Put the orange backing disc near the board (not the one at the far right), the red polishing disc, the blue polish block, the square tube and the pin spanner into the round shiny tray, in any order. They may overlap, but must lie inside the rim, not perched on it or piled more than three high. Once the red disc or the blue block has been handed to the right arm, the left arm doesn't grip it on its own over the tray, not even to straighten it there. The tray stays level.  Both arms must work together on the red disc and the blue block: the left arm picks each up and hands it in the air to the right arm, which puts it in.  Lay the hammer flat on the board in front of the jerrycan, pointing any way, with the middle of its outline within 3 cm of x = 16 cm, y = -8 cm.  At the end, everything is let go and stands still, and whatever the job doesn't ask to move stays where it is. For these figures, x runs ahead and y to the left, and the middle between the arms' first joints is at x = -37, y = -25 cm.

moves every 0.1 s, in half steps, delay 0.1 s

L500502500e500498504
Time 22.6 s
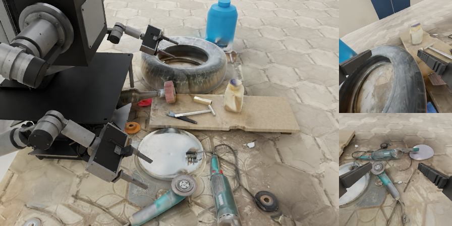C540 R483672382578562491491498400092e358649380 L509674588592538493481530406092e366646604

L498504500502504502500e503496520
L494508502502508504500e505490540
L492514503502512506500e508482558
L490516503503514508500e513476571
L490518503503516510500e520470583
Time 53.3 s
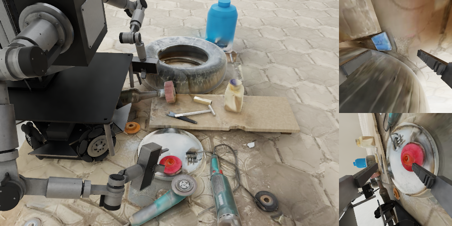C540 R495715436545553572472585455068e394657360 L471725580511598517404506527092e460631634

L514520497
L514520495502502502500
L514520497
L514520497502500502500
L514520497
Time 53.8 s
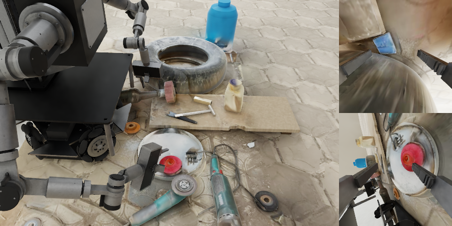C540 R495715436545553572472585455068e394657360 L474731579510598519404505527092e462633631

L514520495
L512520497502500502500
L506522498
L504524498
L502524500
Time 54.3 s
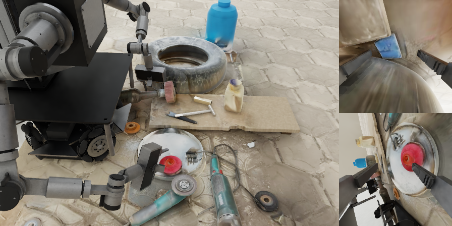C540 R495715436545553572472585455068e394657360 L478737579509598520404503527092e464634627

L498524500
L498514500500500500460
L500504500500500500460
L500502498500500500460
L500502500500500500460
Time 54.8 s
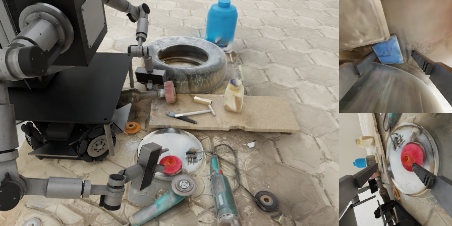C540 R495715436545553572472585455068e394657360 L478741579509598520404503527061e463635626

L500500500500500500470
L500500500500500500481
L500500500500500500481
L500500500500500500481
R499486518500496500500 L490478503
R500472534500492500500 L482456505496500500490
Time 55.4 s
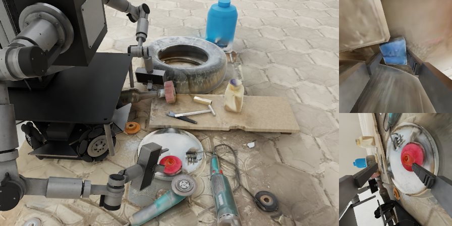C540 R494715436545553572472585455068e395657360 L477740578509598520404503527045e463635627

R500456556502486498500 L488432497492500499490
R499442574502482498500 L495412490490498499490
R502436580502480498500 L518410473484498499490
R502436580502480498500 L537414459482498497490
R502436580502480498500 L537414449482498497490
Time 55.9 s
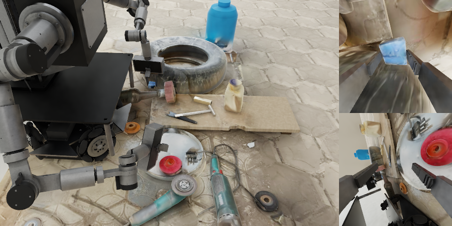C540 R495701453534551579479586453068e405658362 L477720574509599509404507526045e464628634

R502436580502480498500 L532416444484498499490
R502436582502480498495 L528420436486498499490
R502434582502480498495 L523422430486500497490
R502434582502480498500 L521422428486500497490
R502434582502480498500 L521422428486498499490
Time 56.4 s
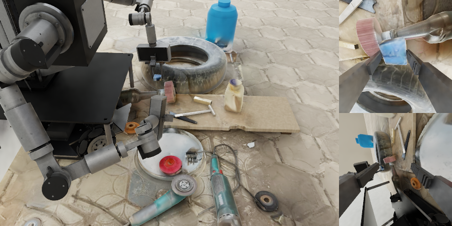C540 R495684476519550585489587452064e424659370 L485698557511599495403512522045e472620631

R500434582502480500500 L519422429486500499490
R500434584502480498500 L519422429486500499490
R500434584502480498500 L521422428486498499490
R500434582502480500500 L521422428486500497490
R499436578502480498495 L517424431486500497490
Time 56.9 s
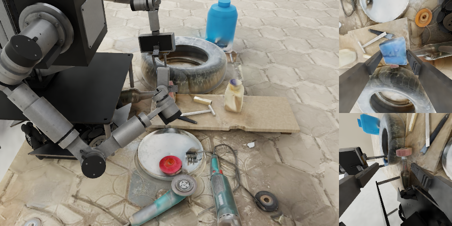C540 R495666498503548588498588452064e445655385 L490676537512597481403516519045e483613621

R499440576502482498495 L515428433488498499490
R498454558502486500500 L513446449490500499490
R499468538502490500500 L510462467494500498490
R499484518 L505482484
R500496504 L500496496e500506496
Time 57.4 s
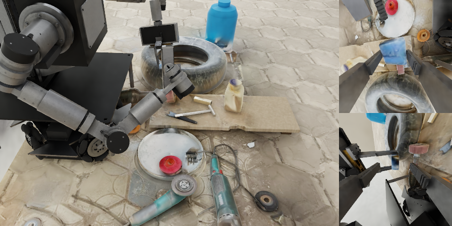C540 R495655513492547588504588453060e458648398 L494662524514595473403519517045e489606612

Le498510500
hold
hold
hold
R499506510
R499512518
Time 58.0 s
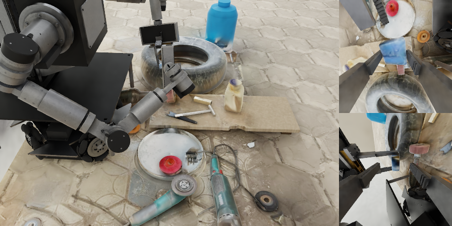C540 R495654514492547588505588453060e458647399 L493661524514595472403519517045e489607611

R497512520500500500495
R498512522500500500495
R498512522500500500493
R497510520500500500495
R499506512
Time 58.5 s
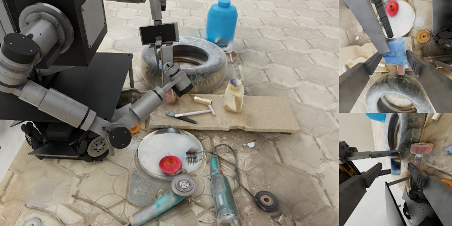C540 R494657519492547588505588453051e457648402 L493661524514595472403519517045e489607611

R499506512
R499508514
R497506512
R498502506500500500460
R500500502500500500460
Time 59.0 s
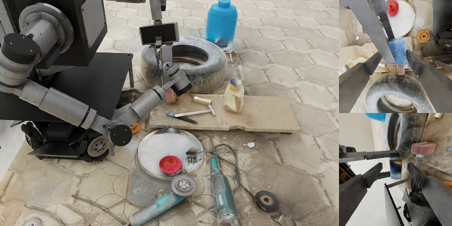C540 R493659522492547588505588453045e457648405 L493661524514595472403519517045e489607611

R500500500500500500469
R500502500500500500482
R500500500500500500489
R500500500500500500489
R500500500500500500489
L500500500500500500522
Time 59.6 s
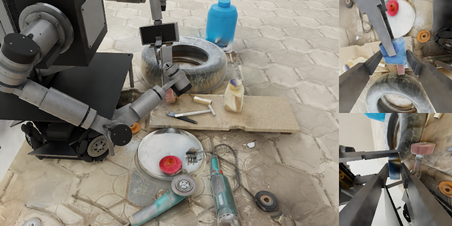C540 R494660523492547588505588453020e457648405 L494661524514595473403519517045e489607611

L500500500500500500522
L500500500500502500517
hold
hold
hold
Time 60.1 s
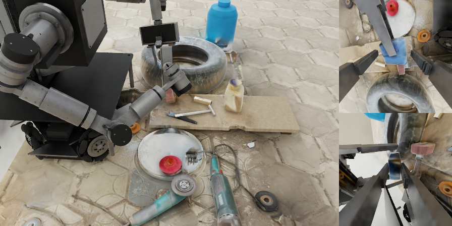C540 R494660523492547588505588453020e457648405 L494661524514595473403519518066e489606612

hold
R503490488 L499490512
R504480474 L498478526
R502480472 L498476528500498500526
R502482474 L498478526500498500526
R503490486 L501490514500500500515
R502498498
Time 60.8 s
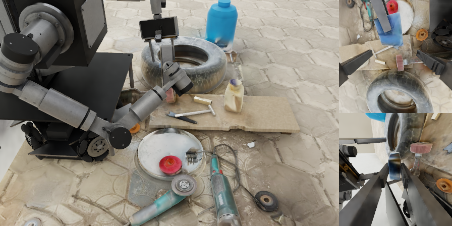C540 R493656517491547588505588453020e458648401 L493657529514595472403519517090e488605616

hold
hold
R507516487500504500490e491508489
R523564458496518502490e465528460
R534624417492532507490e431548429
R528674376486542507490e395556401
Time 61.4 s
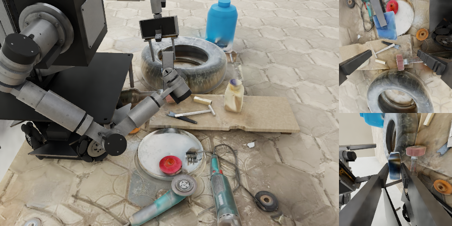C540 R497664511499548588500588452020e452651394 L493656529514595472403519517092e488604616

R499702342480544507490e366550385
R460706322476540508490e348530382
R423688321472534506490e346506386
R405650338474526504490e361486401
R411606374480516501490e393476425
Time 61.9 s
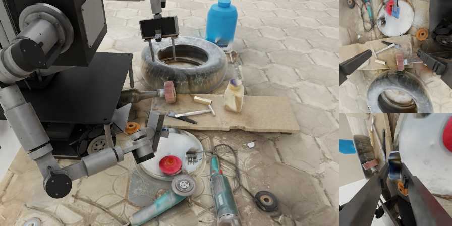C540 R490715468526565571476576440020e418659367 L493656529514595472403519517092e488604616

R441560424488508501490e437480456
R476522472494502502490e477492486
R498502494
hold
hold
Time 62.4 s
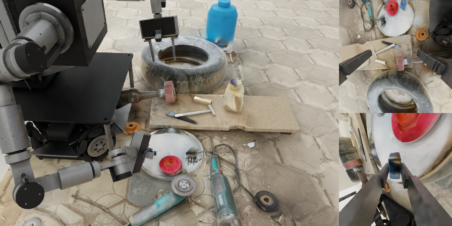C540 R478726454528571564471570435020e404656358 L493656529514595472403519517092e488604616

hold
R500508500
R500516502
R500520502
R500518504
R500518502502502498490
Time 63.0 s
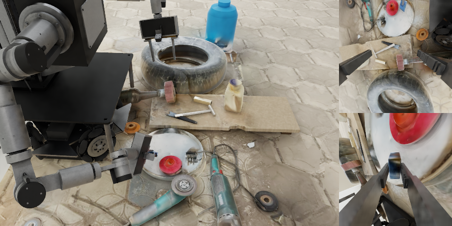C540 R479729454529571564471570435020e405657359 L493656529514595472403519517092e488604616

R500518502
R498510502500500500526
R500502502500500500526
R500500500500500500519
R500500500500500500506
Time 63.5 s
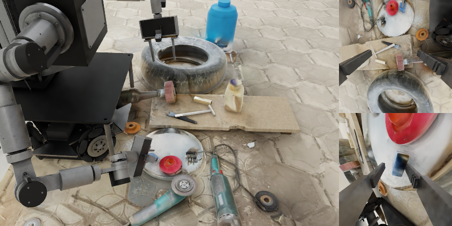C540 R480732454530570564471571436042e404657360 L493656529514595472403519517092e488604616

hold
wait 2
R495498490
R491494479
R490490473
R494486472
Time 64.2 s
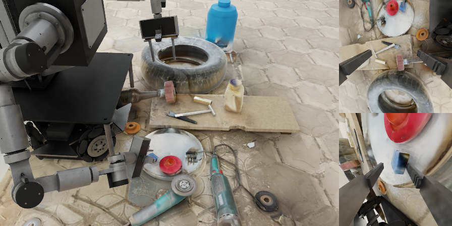C540 R478731452530570565471571436045e403656357 L493656529514595472403519517092e488604616

R503464460
R508444445
R511432433
R515424425
R515422423
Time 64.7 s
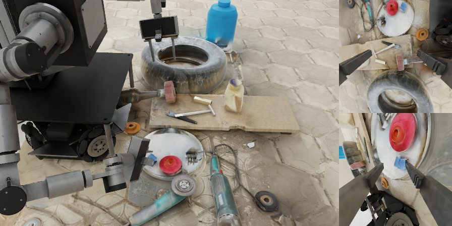C540 R479718438530570565471571436045e401648347 L493656529514595472403519517092e488604616

R513422425
R513426427
R513428429
R510446447
R507462463
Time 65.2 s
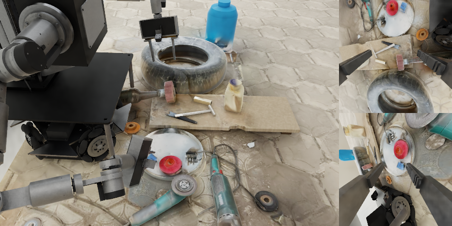C540 R483697419530570564471571436045e399636335 L493656529514595472403519517092e488604616

R503482482
R502496494
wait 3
L498502500e500502500
L496508496500504504500e500506498
L495518490503510508500e499510492
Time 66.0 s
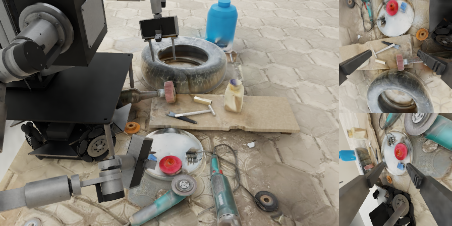C540 R483694416530570564471571436045e398633333 L493657529513595472403519518092e488605616

L493530486503512510500e501516488
L487538483501516510500e499522486
L485544481501518514500e499526484
L482552477503520516500e500528478
L478560475501524516500e498532474
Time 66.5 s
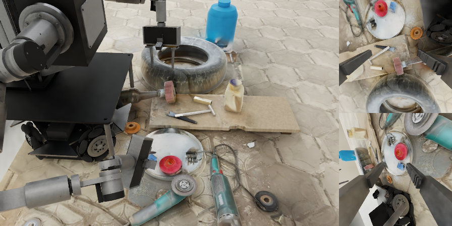C540 R483694416530570564471571436045e398633333 L491666525500596473406509532092e487610613

L474566474499526518500e494536474
L470570474497526518500e494538472
L466574472495528518500e490540471
L464578472495528518500e490544467
L462578475493526519500e486544467
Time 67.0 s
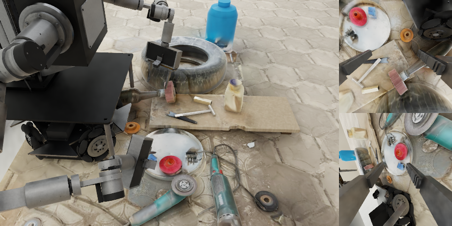C540 R483694416530570564471571436045e398633333 L484686518477594475417495556092e486620605

L460580477491526517500e484542469
L456582477491526515500e482542467
L454580479489524515500e480542465
L455578481489522513500e478540467
L455578485489522511500e478538467
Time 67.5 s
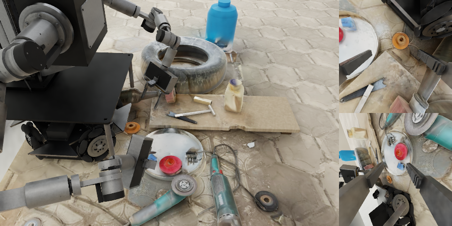C540 R483694416530570564471571436045e398633333 L473708512458587475436490576092e481631597

L455572487489520511500e476536470
L455568491489518509500e476534472
L457562493488516507500e476530476
L461556493490514505500e478526477
L466548494492514503500e481522479
